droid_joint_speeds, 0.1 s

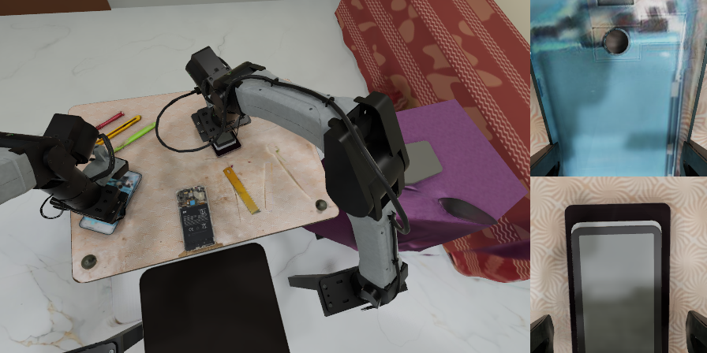R joints 30 130 104 -44 4 13, 455 -66 42, 32 11 -94, 27 -96 -2, 80. L joints -18 107 68 -54 -1 12, 298 217 27, -5 2 -100, -49 -87 0, 72. Camera 91 -22 614, 33 -21 -92, -25 -96 12

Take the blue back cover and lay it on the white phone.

[-0.17, -0.45, -0.20, 0.40, -0.81, 0.44, 0.16, 0.05, -0.21, 0.39, 0.01, 0.70, -0.64, 0.33]
